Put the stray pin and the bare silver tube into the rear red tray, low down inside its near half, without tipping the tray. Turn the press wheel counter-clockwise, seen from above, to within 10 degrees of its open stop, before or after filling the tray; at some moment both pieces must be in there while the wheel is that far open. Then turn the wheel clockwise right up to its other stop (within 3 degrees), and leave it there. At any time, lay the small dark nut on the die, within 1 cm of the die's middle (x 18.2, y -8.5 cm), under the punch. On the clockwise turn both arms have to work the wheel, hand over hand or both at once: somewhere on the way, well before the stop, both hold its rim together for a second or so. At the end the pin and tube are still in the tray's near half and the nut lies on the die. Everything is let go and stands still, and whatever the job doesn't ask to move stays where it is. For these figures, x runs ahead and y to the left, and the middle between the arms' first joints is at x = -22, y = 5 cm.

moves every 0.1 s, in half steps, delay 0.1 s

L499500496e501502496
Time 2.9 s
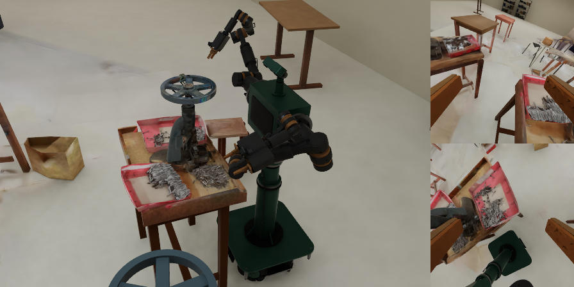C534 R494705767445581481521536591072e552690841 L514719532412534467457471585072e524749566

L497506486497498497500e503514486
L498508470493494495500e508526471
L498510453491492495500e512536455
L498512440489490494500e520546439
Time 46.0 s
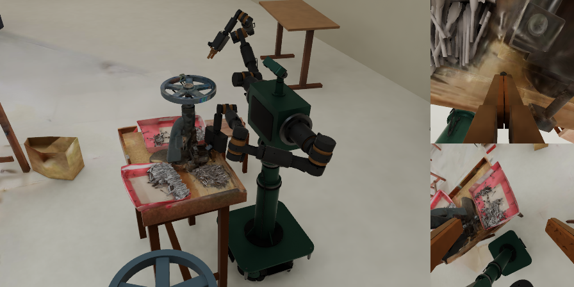C534 R494705767445581481521536591072e552690841 L500803658491599493439500579000e527724589

L500508500
L500508500
L500508500
L500506500
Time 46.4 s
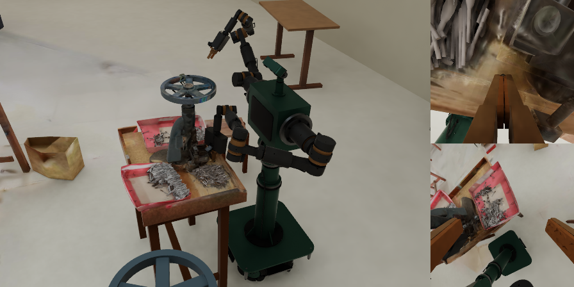C534 R494705767445581481521536591072e552690841 L500805658491599493439500579000e527725589

L501506498
L500506500
L498504499
L500504500
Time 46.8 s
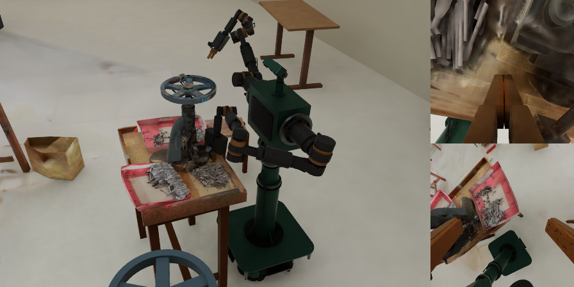C534 R494705767445581481521536591072e552690841 L500806658491599493439500579000e527726589

L500504500
L500504500
L500504500
L498506499
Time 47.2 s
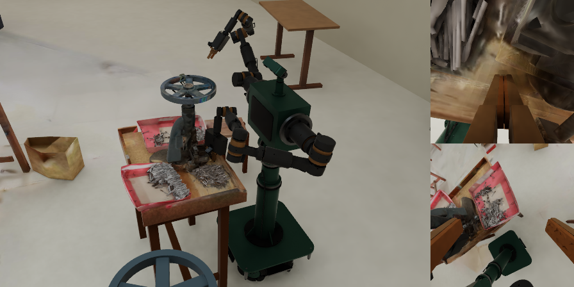C534 R494705767445581481521536591072e552690841 L500807658491599493439500579000e527726589

L498506499
L501504498
L500504500
hold
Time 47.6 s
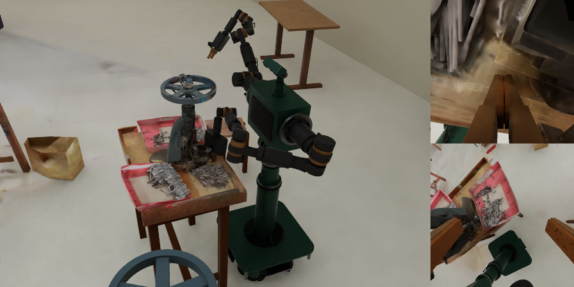C534 R494705767445581481521536591072e552690841 L500808658491599493439500579000e526727589

hold
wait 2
L501502498501502498500
L501506498
L500506500
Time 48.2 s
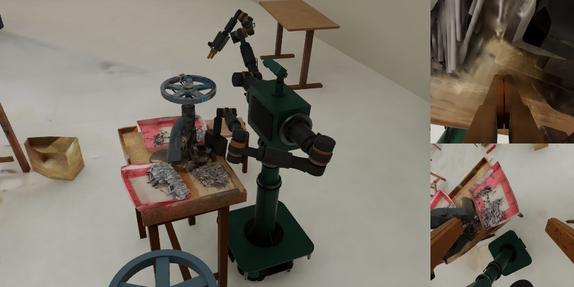C534 R494705767445581481521536591072e552690841 L500808658492599493440500580000e526727589

L500504500
L499502497502514501500
L500502494502528501500
L500500494500518500500
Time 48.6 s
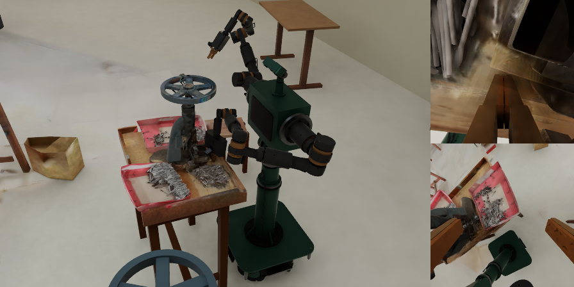C534 R494705767445581481521536591072e552690841 L500809657490599495448499585000e526728587

L499500496498516499500
L499500496500522500500
L499502496500520500500
L500502494500518500500
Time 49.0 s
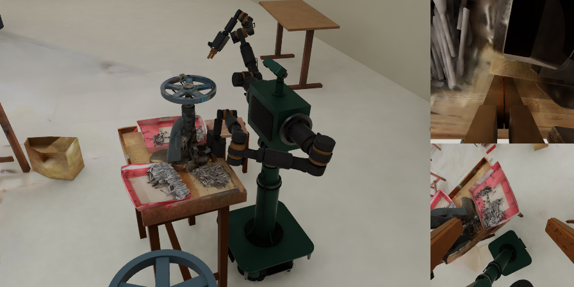C534 R494705767445581481521536591072e552690841 L499809656490599496459499591000e526728585

L499500496500520500500
L500500494500522500500
L500500494500522500500
L499500496501520498500
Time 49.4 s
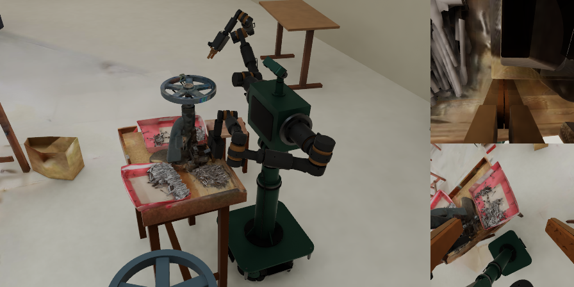C534 R494705767445581481521536591072e552690841 L499808655489599498474499597000e526728583

L499500496501520498500
L499502496500520500500
L498502495500520500500
L500502494500522500500
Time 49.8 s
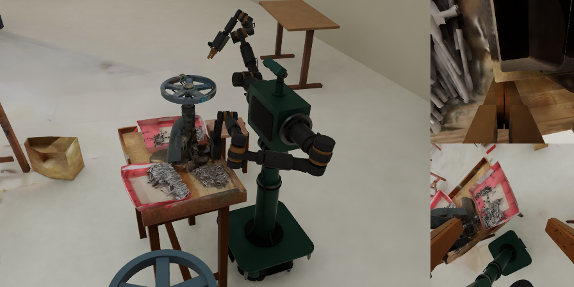C534 R494705767445581481521536591072e552690841 L499809655489599500489499599000e525729581

L501500496500512500500
hold
hold
hold
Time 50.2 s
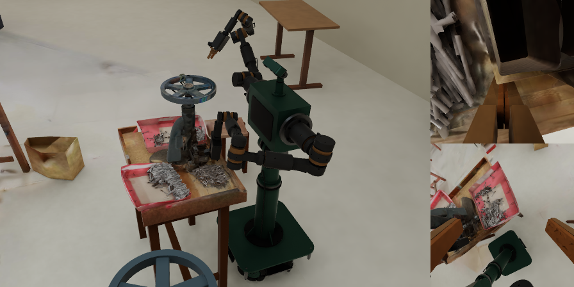C534 R494705767445581481521536591072e552690841 L499808654489599500494499600000e525729580

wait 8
L500494500
L500490500
L497494501500500513514
L497498501499500527514
L501498498497500531509
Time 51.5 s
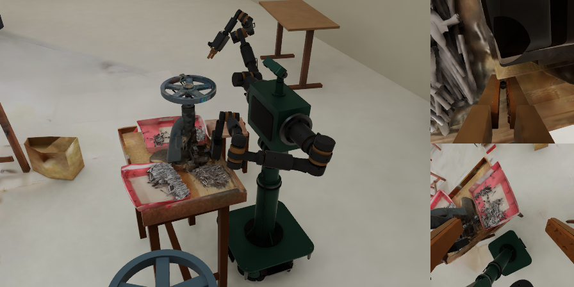C534 R494705767445581481521536591072e552690841 L499808655480598500494499600014e525727580

L501496498496500530500
L498498499496502528500
L498498499498502529500
L501498498497500531500
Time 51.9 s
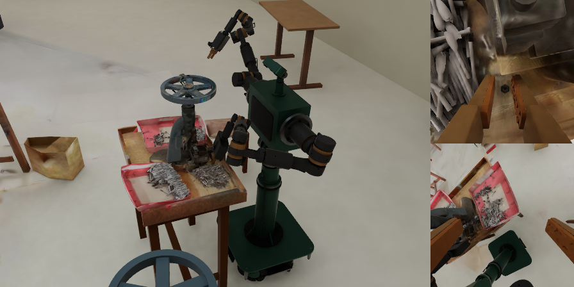C534 R494705767445581481521536591072e552690841 L498807654458591498493499600014e526723581

L501498498496500530500
L502498501498502516500
hold
hold
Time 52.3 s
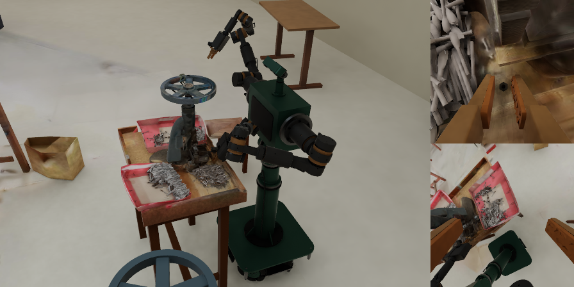C534 R494705767445581481521536591072e552690841 L499807654447585497495500600014e527721584

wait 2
L498502499
hold
L500504500
L500504500
L500504500
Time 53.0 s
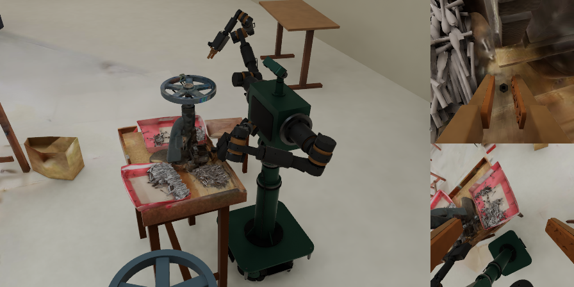C534 R494705767445581481521536591072e552690841 L499807654446584497495500600014e526721584

L500504500
L500504500
L500506500
L502506501
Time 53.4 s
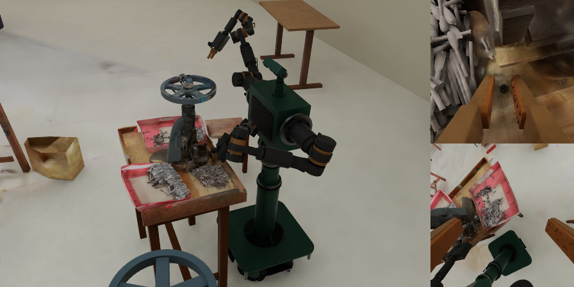C534 R494705767445581481521536591072e552690841 L499808654446584497495500600014e526721584

hold
L500500500
L500500500
L502500501
L503498499
hold
L500498500500500500495
L500500500500500500495
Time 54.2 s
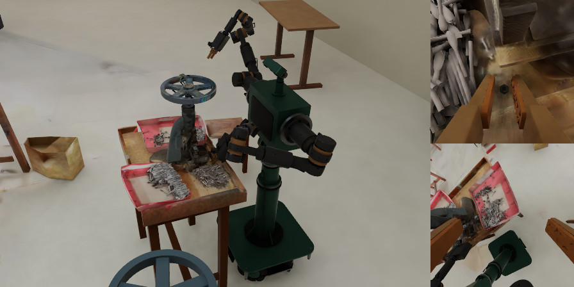C534 R494705767445581481521536591072e552690841 L499808654446584497494500600011e526722584

L500500500500500500495
L502500501500500500495
L500500500500500500495
L500500500500500500495
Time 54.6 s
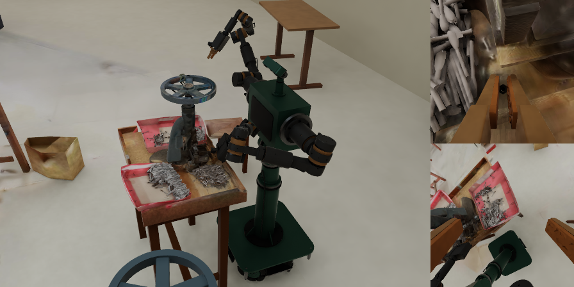C534 R494705767445581481521536591072e552690841 L499808654446584497494500600006e526721584

L500500500500500500495
L499490502500500500505
L500480500
L500462500
L500446500
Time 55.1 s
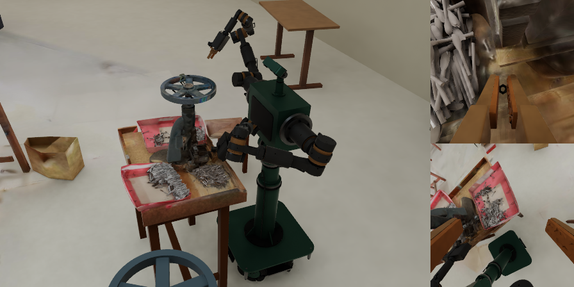C534 R494705767445581481521536591072e552690841 L500804654447585497495500600006e527720584

L499464502
L497490501
hold
hold
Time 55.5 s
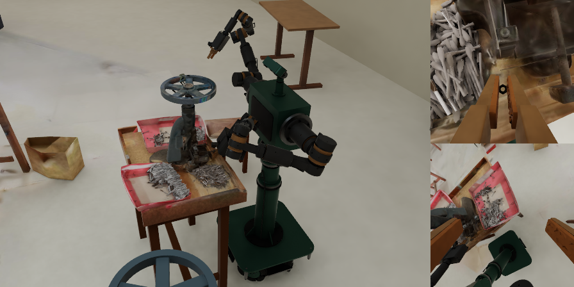C534 R494705767445581481521536591072e552690841 L500800654446584497495500600006e527717582

L497490501500510500500
L497482503500520500500
L492474504500526500500
L487470506500532500500
L479472512503526514500
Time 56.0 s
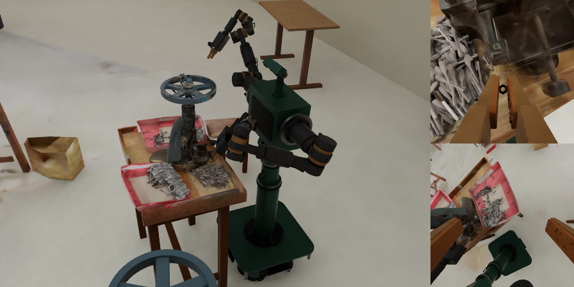C534 R494705767445581481521536591072e552690841 L498795656447585507514500599006e527715577

L474476514505518527500
L478486513504514525500
L481490512504510518500
L481494512505510517500
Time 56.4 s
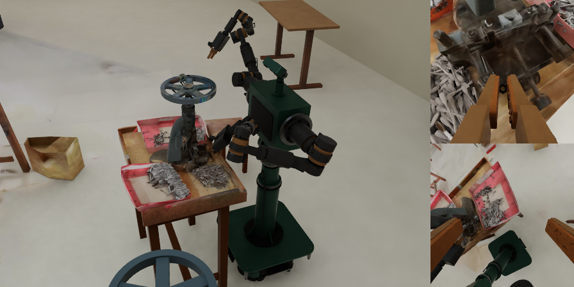C534 R494705767445581481521536591072e552690841 L492790659434573517525500597006e527715574

L487496508504508512500
L487498506503502514500
L485496507503500520500
L487498508503502520500
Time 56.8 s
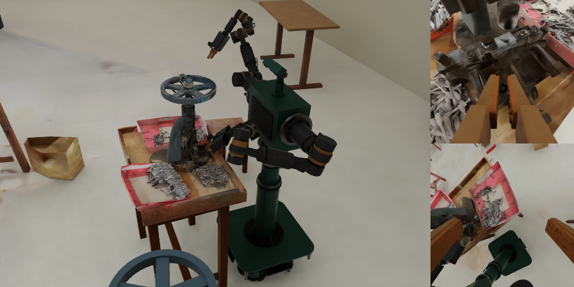C534 R494705767445581481521536591072e552690841 L488789660426564521528500596006e527717573

L494502504502502511500
L494502504505498515500
L490498505506496524500
L494502504504498518500
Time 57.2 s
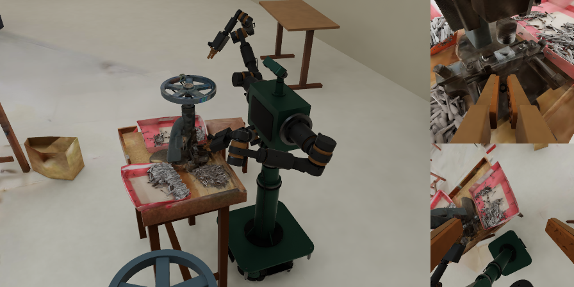C534 R494705767445581481521536591072e552690841 L486788661417552523527501596006e526720576

L494502504505498517500
L490500505504496518500
L492502506504496518500
L496502505503498514500
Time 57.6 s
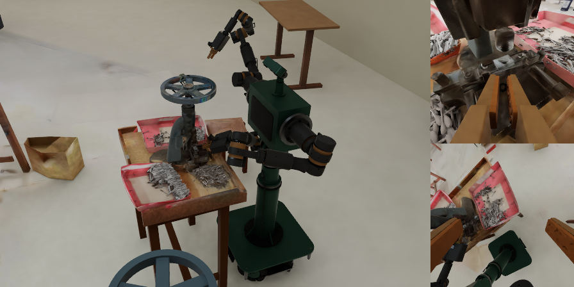C534 R494705767445581481521536591072e552690841 L485788662411540522525501597006e526724580

L497504503502500511500
L495500502504498512500
L495502502502498511500
L497502503502498511500
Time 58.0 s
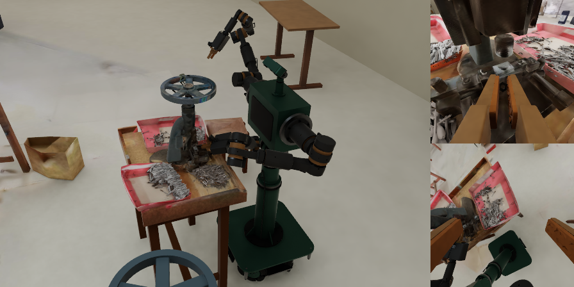C534 R494705767445581481521536591072e552690841 L484788663408531522524501597006e525728584

L497500503503498510500
L497502503502498507500
L497500501502500505500
L497500501502500507500
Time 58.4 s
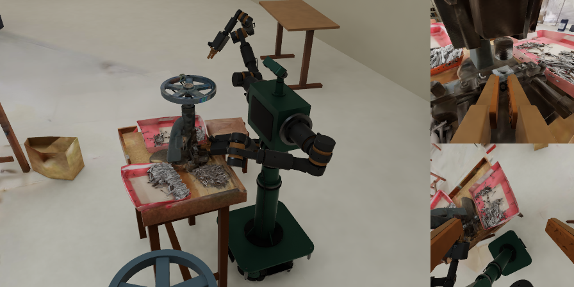C534 R494705767445581481521536591072e552690841 L483788664406525522523501597006e525730587

L496500501501498509500
L497502503502498507500
L497502503504498508500
L497500503503500510500
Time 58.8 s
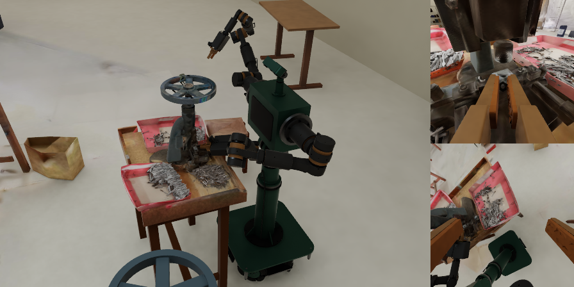C534 R494705767445581481521536591072e552690841 L482788664404519521521500598006e526732589

L497502503501500509500
L495502502501498509500
L497500503502498507500
hold
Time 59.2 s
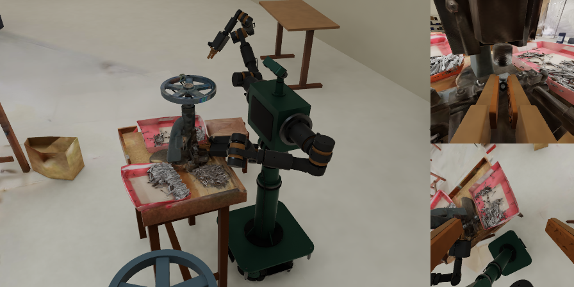C534 R494705767445581481521536591072e552690841 L481788664403512520520501598006e526734591

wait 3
L498502499
L496502499
L494500500
L494500500
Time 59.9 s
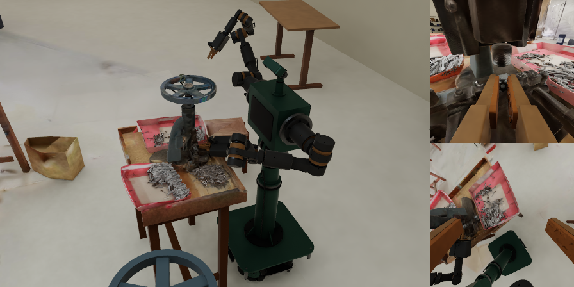C534 R494705767445581481521536591072e552690841 L481788664403512520520501598006e526734591

L496500501
L496500501
L496502501
L496502501
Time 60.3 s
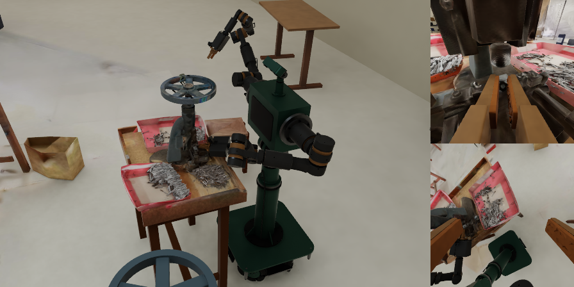C534 R494705767445581481521536591072e552690841 L480788665403512520521500598006e526734591

L496502501
L496500501
L496500501
L496500501
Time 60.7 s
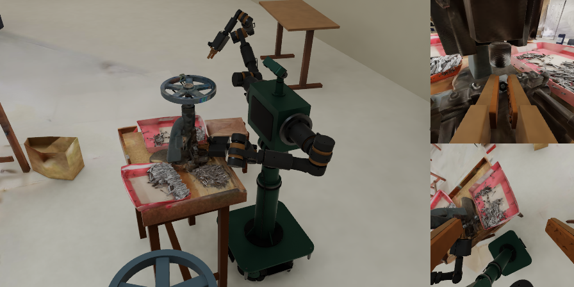C534 R494705767445581481521536591072e552690841 L479788665403512520521500598006e526734592

L494500500
L494500500
hold
L497500501
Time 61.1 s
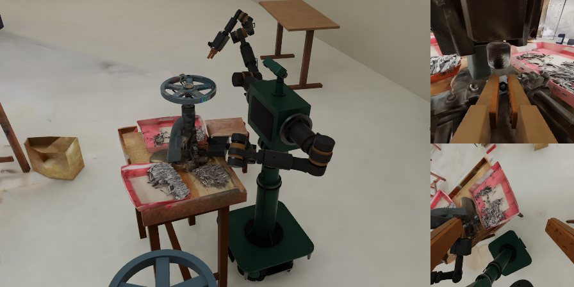C534 R494705767445581481521536591072e552690841 L479789665403512521521500598006e526734591

L496500501
L496500501
L496500501
L496500501
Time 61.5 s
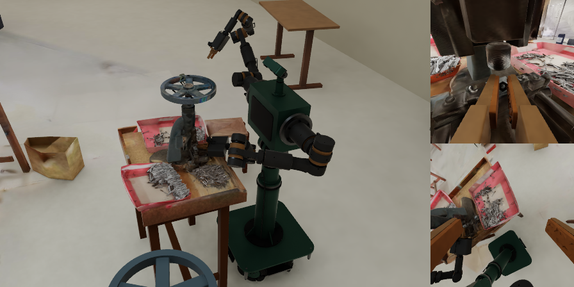C534 R494705767445581481521536591072e552690841 L478789665403512521521500598006e526734591

L496500501
L496500501
L495500502
L495500502
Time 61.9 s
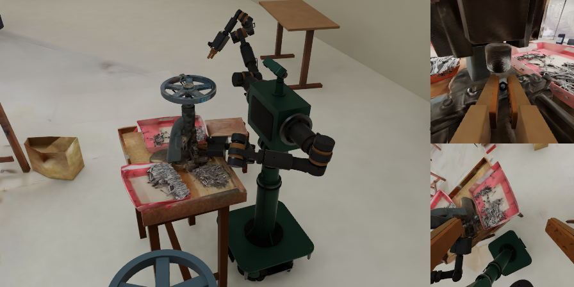C534 R494705767445581481521536591072e552690841 L477789666403512521521500598006e526734591

hold
L496500499
L496500501
L496500501
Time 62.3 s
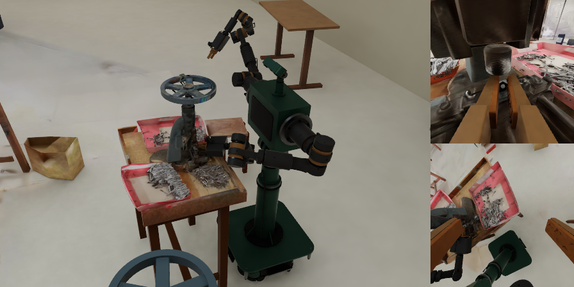C534 R494705767445581481521536591072e552690841 L476789666403512521521500598006e526734591

L496500501
L496500501
hold
hold
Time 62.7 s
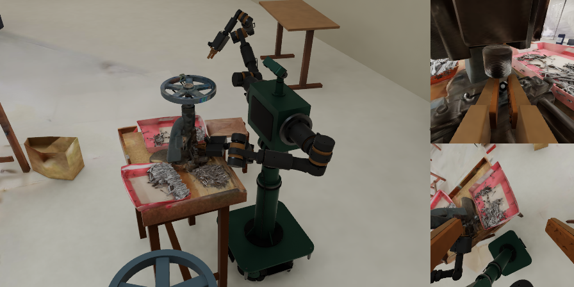C534 R494705767445581481521536591072e552690841 L475789666403512521521500598006e526734591

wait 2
L501500498
L499500496
L499500496
L499500497
hold
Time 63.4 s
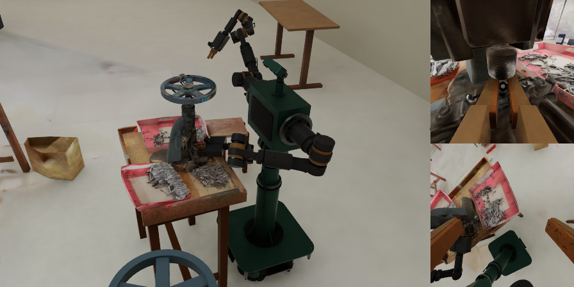C534 R494705767445581481521536591072e552690841 L475789665403512521521500598006e526734591

hold
hold
L500500500502500501514
L500500500502500501508
hold
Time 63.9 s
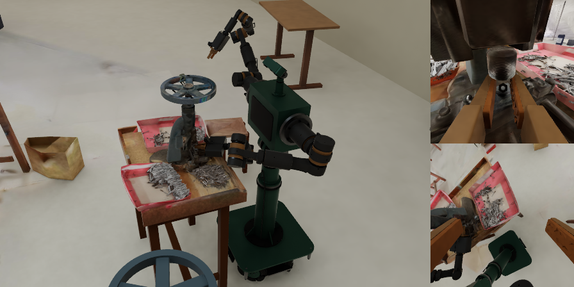C534 R494705767445581481521536591072e552690841 L475788665403512521521500598017e526734591

hold
hold
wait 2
L507500498
L514500497
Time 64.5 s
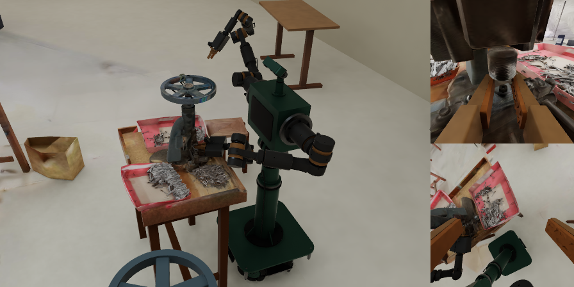C534 R494705767445581481521536591072e552690841 L475788665403511520521500598014e526734591

L520502497
L525502496
L527498497
L527494497
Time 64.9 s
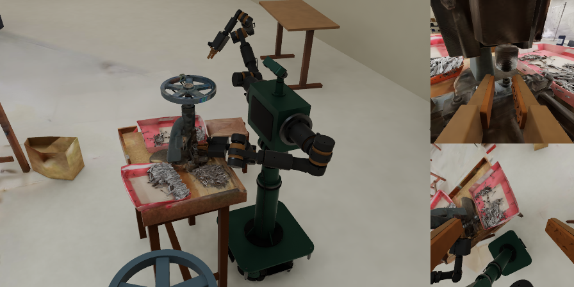C534 R494705767445581481521536591072e552690841 L480788663403511520520500598014e526734591

L516496497
L513496492500504500540
L519492488500506500540
L522490487500508500531
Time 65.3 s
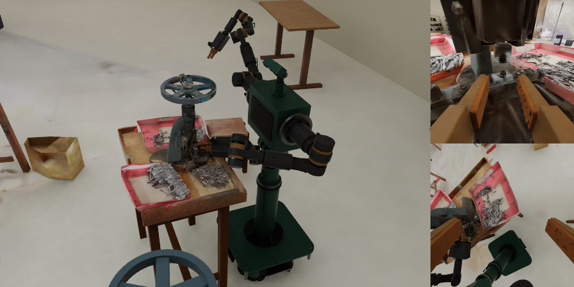C534 R494705767445581481521536591072e552690841 L484787663403512523523500597035e526733590

L520490486499508502520
L520492486499508502508
L522492487500508500500
L521490484500508500500
